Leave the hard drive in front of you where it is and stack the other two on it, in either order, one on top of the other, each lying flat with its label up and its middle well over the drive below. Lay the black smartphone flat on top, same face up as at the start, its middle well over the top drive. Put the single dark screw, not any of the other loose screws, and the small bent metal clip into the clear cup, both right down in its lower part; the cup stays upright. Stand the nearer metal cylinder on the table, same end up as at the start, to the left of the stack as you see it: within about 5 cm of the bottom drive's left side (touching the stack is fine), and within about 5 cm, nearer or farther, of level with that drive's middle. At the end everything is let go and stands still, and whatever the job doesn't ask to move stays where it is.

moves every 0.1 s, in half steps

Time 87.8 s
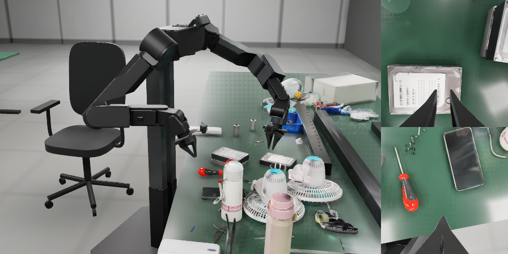C520 R505674640544589487471500404000e409627630 L592687692479595476414494551017e596599767

L522492579494516501500
L522496561
L514496558496506502506
L505496563494518505506
L514498585496516504500
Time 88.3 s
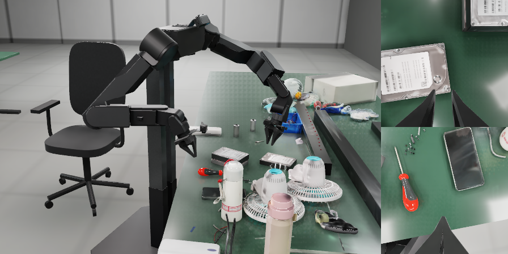C520 R505674640544589487471500404000e409627630 L593687707472592474424495565022e595596776

L520496562497506499500
L516494559498508501500
L508496565495516503500
L513496583496516502500
L514494563500508500500
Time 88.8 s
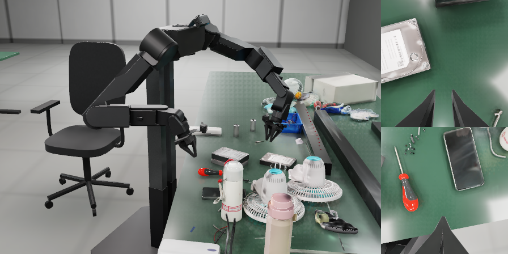C520 R505674640544589487471500404000e409627630 L595689721467591475433496574022e594593783

L514490555498510501500
L515488557492518502500
L520490580496516500500
L517492561499508498500
L512490555497508499506e491482531
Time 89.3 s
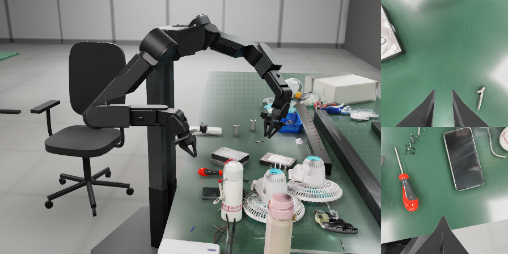C520 R505674640544589487471500404000e409627630 L596690737461589479445496584023e593589788

L514490558491516500506
L514492580495516503500
L511496566501510502500
L515496551497506499500
L518496549495510498500
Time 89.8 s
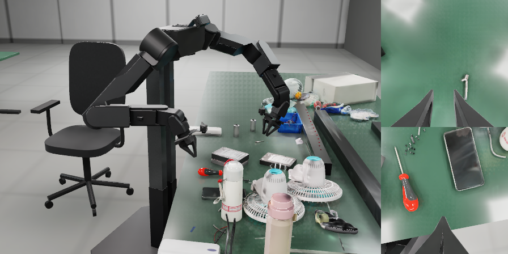C520 R505674640544589487471500404000e409627630 L595691747455587480458500591027e592587792

L515498566499508498500
L518498558499506498500
L516496541499504498500
L513502525
L507504514
